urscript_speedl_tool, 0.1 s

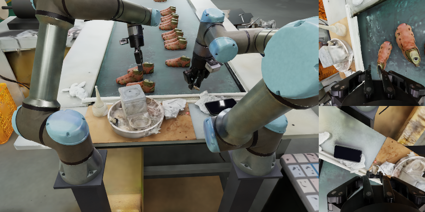R 148 532 827, -10 98 16, -87 -1 -50, 37. L -103 592 1088, 13 89 -44, 4 44 90, 25. Camera 690, 0 62 79, 100 0 0

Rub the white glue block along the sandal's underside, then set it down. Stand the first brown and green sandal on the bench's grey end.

speedl(in_tool([0.000, 0.000, 0.000, 0.00, 0.00, 0.00]), a=5) # right
rq_move(254) # right
speedl(in_tool([0.025, 0.013, 0.048, -1.01, 0.42, 0.58]), a=5) # left
rq_move(61) # left
